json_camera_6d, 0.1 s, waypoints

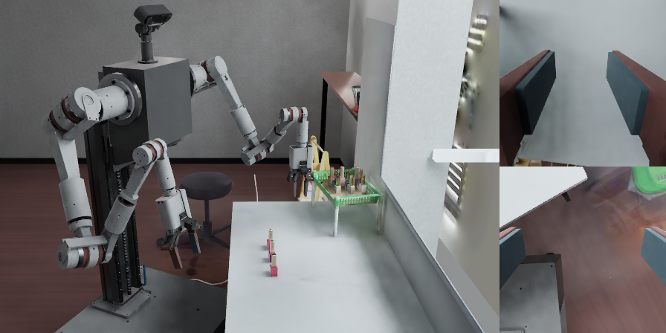R -165 253 1341, 22 95 23, -46 31 -83, 78. L 194 103 1943, 0 94 34, -98 7 -19, 37. Base. Camera 943, 0 -94 -34
{"right": {"position": [-0.165, 0.253, 1.341], "rotation": [0.859, -0.076, -0.506, -0.462, 0.307, -0.832], "gripper": 0.078}, "left": {"position": [0.194, 0.103, 1.943], "rotation": [0.204, 0.331, -0.921, -0.979, 0.066, -0.193], "gripper": 0.037}, "base": [0.000, 0.000, 0.000]}

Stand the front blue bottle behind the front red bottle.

{"right": {"position": [-0.165, 0.253, 1.341], "rotation": [0.860, -0.077, -0.504, -0.461, 0.306, -0.833], "gripper": 0.078}, "left": {"position": [0.270, 0.038, 1.996], "rotation": [0.206, 0.335, -0.920, -0.979, 0.075, -0.192], "gripper": 0.038}, "base": [0.000, 0.000, 0.001]}
